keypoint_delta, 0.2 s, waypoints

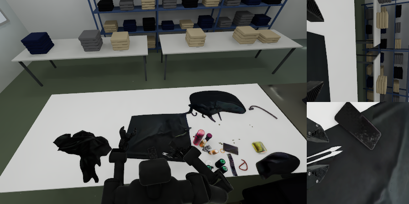R 127 1266 440, -44 85 29, 60 4 80, 47. L -252 1111 644, 12 24 96, 99 -3 -12, 108. Camera 1350, -2 76 65, 100 2 0

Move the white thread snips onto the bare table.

R471505522551528460526523465
